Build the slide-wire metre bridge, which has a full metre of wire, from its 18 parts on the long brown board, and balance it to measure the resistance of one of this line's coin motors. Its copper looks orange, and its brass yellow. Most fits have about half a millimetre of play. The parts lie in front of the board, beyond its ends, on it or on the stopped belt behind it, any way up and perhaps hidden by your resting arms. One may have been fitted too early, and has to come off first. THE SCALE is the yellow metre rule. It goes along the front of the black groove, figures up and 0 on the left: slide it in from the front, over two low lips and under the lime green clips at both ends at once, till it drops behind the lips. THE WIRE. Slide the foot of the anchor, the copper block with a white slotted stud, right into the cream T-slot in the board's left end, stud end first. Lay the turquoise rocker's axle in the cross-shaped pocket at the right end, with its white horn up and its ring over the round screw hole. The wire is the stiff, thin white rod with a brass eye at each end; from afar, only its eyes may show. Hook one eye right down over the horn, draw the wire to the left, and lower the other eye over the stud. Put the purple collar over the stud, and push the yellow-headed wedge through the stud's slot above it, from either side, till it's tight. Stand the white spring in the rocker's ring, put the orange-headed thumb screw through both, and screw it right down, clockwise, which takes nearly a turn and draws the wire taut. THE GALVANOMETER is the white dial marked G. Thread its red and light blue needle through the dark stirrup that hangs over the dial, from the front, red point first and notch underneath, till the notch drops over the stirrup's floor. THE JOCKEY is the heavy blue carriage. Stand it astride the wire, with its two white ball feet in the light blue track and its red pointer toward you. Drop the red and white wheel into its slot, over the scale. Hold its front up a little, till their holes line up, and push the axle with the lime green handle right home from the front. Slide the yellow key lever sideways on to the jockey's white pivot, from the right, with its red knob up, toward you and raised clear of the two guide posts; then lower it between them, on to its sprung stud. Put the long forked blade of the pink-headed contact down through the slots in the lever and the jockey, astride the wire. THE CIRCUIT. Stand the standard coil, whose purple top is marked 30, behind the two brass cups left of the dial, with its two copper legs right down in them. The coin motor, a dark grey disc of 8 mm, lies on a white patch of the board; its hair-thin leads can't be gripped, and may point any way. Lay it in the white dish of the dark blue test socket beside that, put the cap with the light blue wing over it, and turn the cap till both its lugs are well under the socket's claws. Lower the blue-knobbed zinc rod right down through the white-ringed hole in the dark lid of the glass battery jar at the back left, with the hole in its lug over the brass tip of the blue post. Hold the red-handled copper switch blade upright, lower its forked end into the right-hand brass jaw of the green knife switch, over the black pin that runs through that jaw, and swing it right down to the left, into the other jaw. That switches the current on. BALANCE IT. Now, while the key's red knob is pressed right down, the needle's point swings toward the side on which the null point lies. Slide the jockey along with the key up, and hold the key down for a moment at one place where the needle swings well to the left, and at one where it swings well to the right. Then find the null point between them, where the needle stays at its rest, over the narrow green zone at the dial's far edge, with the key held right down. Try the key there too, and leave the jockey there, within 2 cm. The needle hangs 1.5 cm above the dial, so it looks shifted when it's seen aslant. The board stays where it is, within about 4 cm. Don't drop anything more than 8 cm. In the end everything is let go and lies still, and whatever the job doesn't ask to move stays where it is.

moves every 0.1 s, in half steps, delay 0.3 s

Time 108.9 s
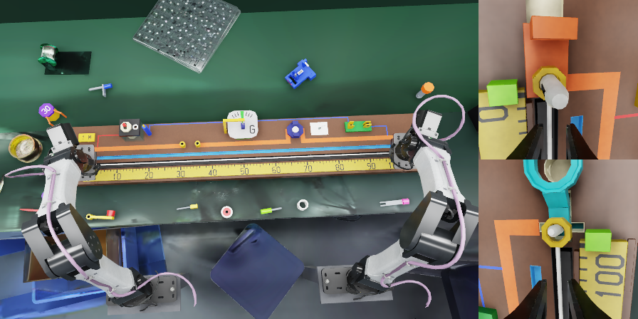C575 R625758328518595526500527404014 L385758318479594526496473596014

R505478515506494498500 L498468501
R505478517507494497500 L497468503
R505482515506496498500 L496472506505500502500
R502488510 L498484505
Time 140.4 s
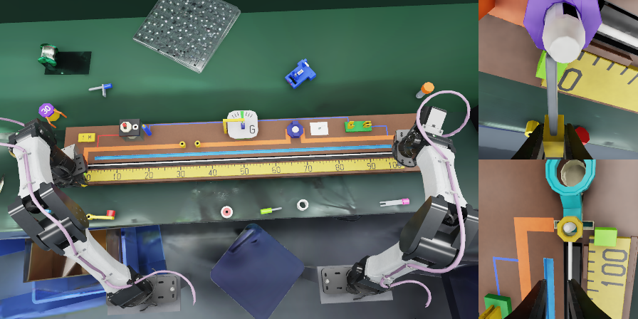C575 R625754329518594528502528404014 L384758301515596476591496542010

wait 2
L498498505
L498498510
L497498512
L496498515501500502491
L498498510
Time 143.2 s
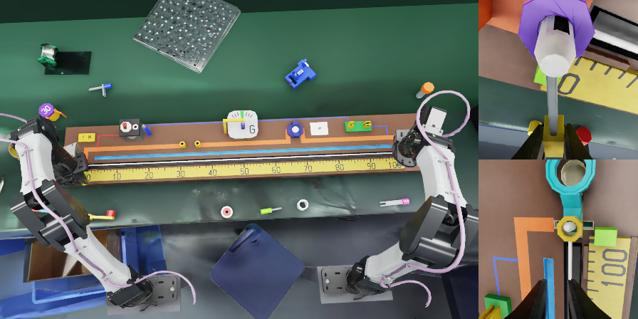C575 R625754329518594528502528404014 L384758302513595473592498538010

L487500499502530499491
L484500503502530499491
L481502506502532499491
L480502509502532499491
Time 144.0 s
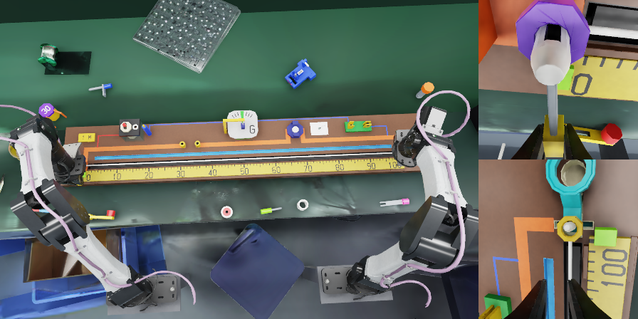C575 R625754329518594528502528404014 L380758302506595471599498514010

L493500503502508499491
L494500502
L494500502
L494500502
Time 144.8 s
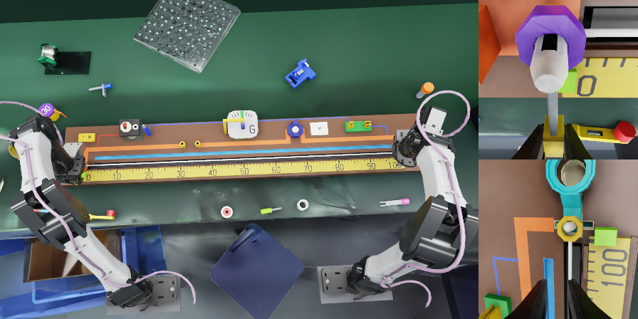C575 R625754329518594528502528404014 L379758302504595470600497505010

L498500512
L501502522
L500500526
L501500523
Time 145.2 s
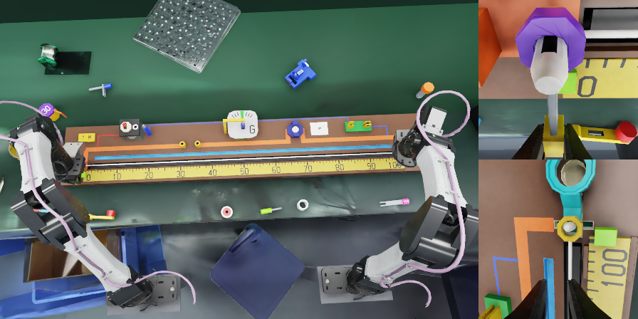C575 R625754329518594528502528404014 L378758302504595471600497504010

L503498518
L505498515
L505498515
L503498518
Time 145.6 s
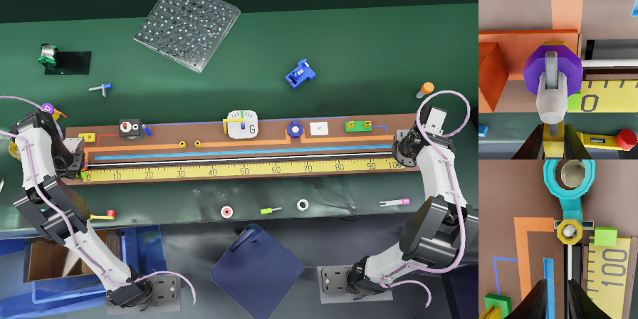C575 R625754329518594528502528404014 L377759306503596471600497503010

L504498520
L503498518505496502491
L503498518506496504491
L503498518506498504491
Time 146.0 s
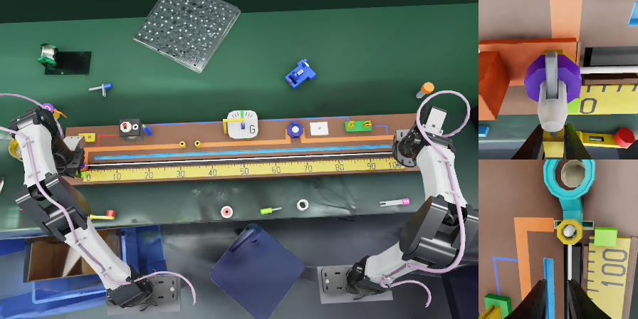C575 R625754329518594528502528404014 L377759307505595469600496503010

L503498518506498504491
L503498512506496504491
L503500507506496504491
L502500504506498504491
L503498501506498504491
L503498501505498502491
hold
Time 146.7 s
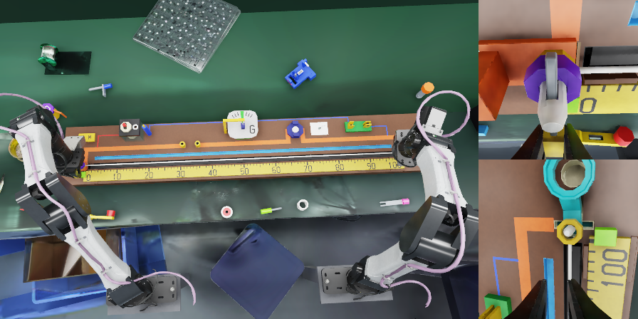C575 R625754329518594528502528404014 L377759307505595468600496503010

L503498501
L503498501
hold
L503498501
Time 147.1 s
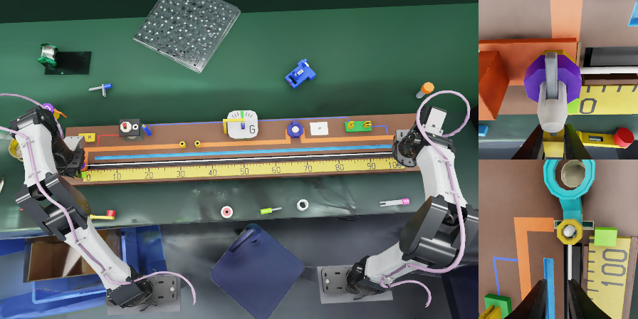C575 R625754329518594528502528404014 L378759307505595469600496504010

L503498501
L503498501
L503498501
L503496501
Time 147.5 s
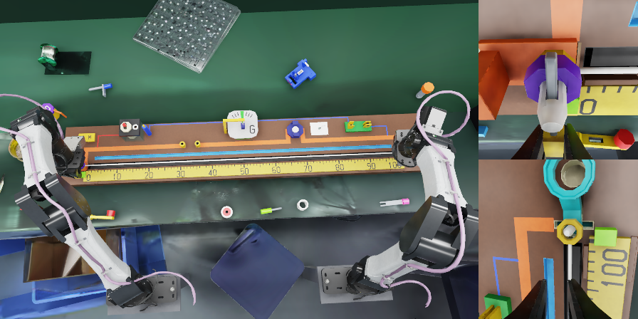C575 R625754329518594528502528404014 L378759307504595470600497504010

L503496501
L503496501
L501498502500500500524
L498498501500500500524
L498496501500500500519
L498492490
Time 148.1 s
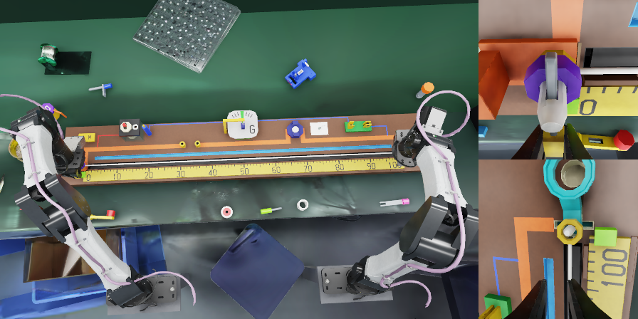C575 R625754329518594528502528404014 L378759307504595470600497504010

L498480486494500501500
L500468485494500501500
L499444492494500501500
L496424500
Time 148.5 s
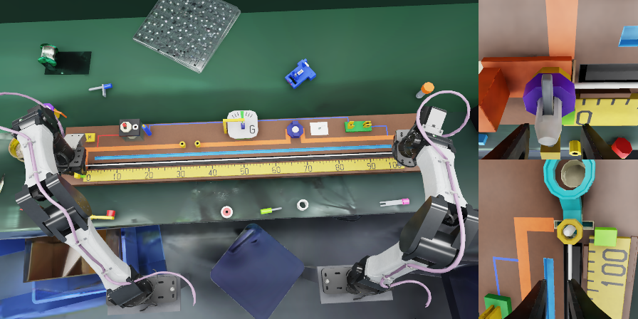C575 R625754329518594528502528404014 L378760310504596474600497504033

L496436495494500501500
L502468480486500497500
L509506461478498494500
L506510465480498493500
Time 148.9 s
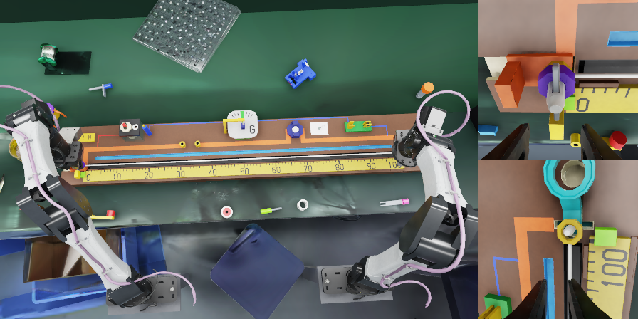C575 R625754329518594528502528404014 L377751314501598479600500503033

L503510471482498495500
L501512471483500496500
L500512476486500497500
L497512482488500498500
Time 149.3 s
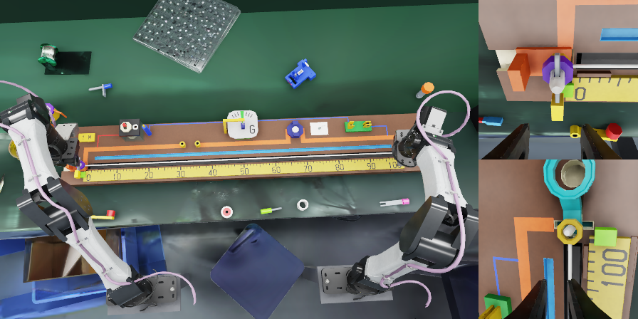C575 R625754329518594528502528404014 L377748313502598478600499504033

L495508489493500499500
L495504493
L497498497
L497494497
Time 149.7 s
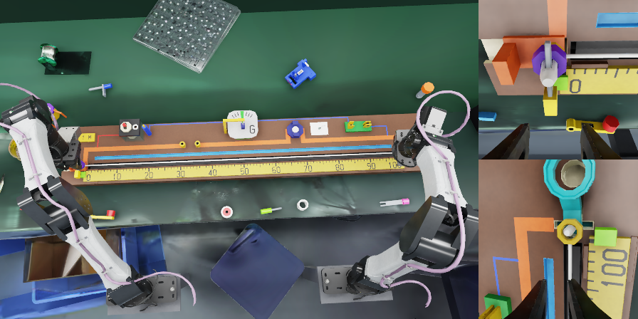C575 R625754329518594528502528404014 L379749311504596473600497504033

L498494496
L498494496
L498496496
L501496497
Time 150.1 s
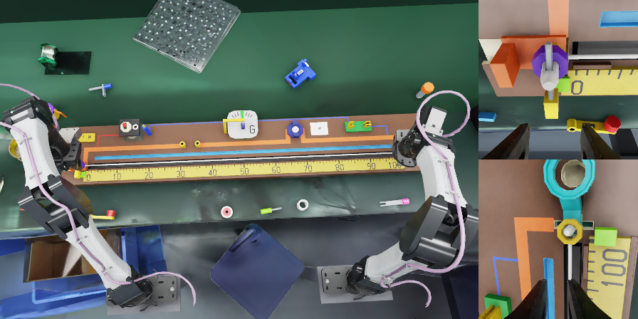C575 R625754329518594528502528404014 L378750311504596472600497504033

L501496497
L501496497
L501496497
L501496497
R489482490497490499537 L501496497
R478466479497478497537 L502496499
R464464476492464497520 L502496499
R456470478492454497500 L502496499
R447492473488446497500 L502496499
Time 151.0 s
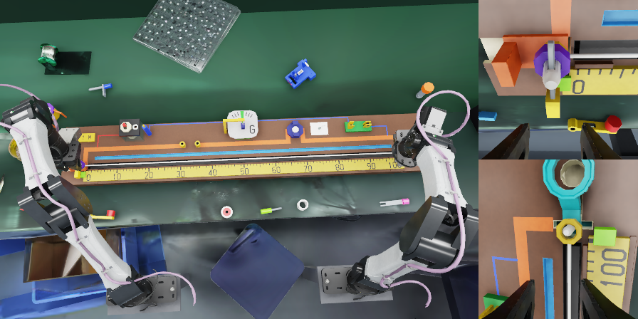C575 R625754329518594527502527404031 L378750311504596472600497504033

R445506467484444498500 L502496499
R440512461484442498500 L502496499
R438508463486442497500 L502496499
R436506462488442497500 L501496497
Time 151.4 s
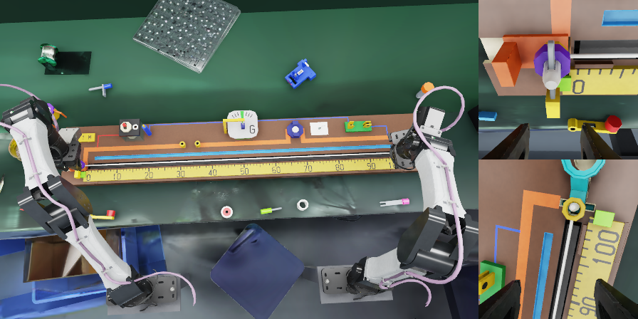C575 R619750326515595528523524406050 L378750311504596472600497504033

R434504463488440497500 L503498497
R436506462488442497500 L503498497
R435506460488442498500 L503498497
R434506459488442498500 L503498497
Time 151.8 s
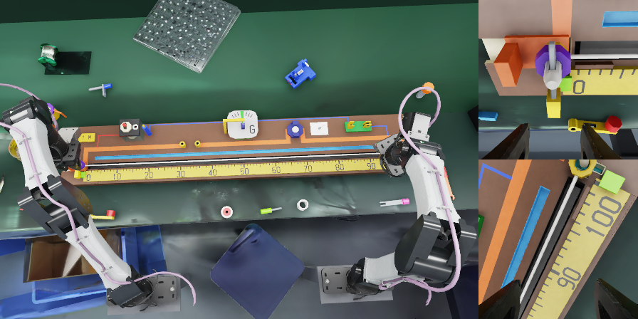C575 R611751322511596525545517412050 L378750311504596472600497504033

R434506459488442498500 L503498497
R434508459490442498500 L503498497
R433508457490444498500 L503498497
R435510456488444498500 L503498497
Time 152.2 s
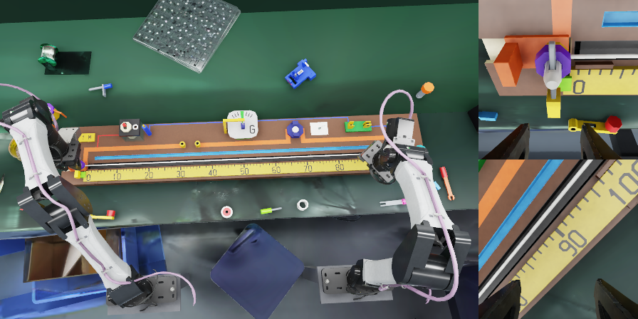C575 R600752316506597522571511430050 L378750311504596472600497504033

R435508456488444498500 L503498497
R435508456488444498500 L503498497
R436510453488444498500 L503498497
R436508453488444498500 L503498497
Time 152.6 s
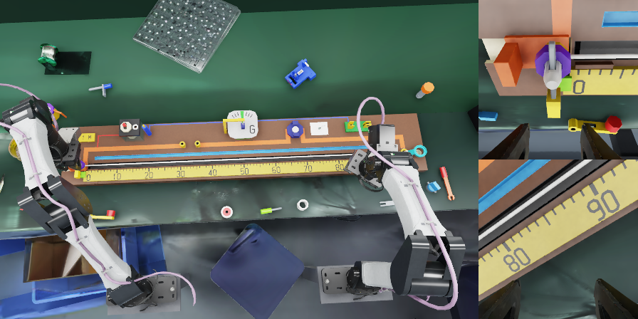C575 R590753311503598518587507452050 L378750311504596472600497504033

R438508453488444498500 L503498497
R436508453488446498500 L503498497
R438510453488446498500 L503498497
R437510451488446498500 L503498497
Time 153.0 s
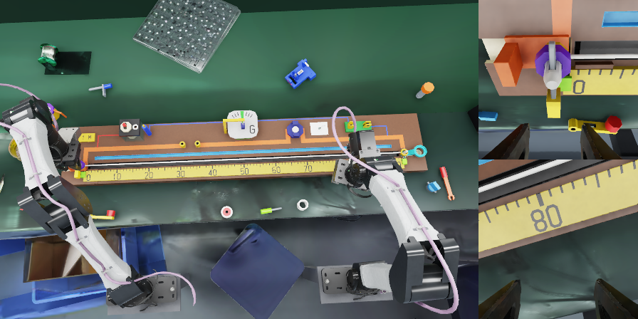C575 R580755306501599514597503478050 L378750311504596472600497504033

R439510450488446498500 L503498497
R439508450487446499500 L503498497
R440508452486446497500 L503498497
R460508463488462498500 L502500495
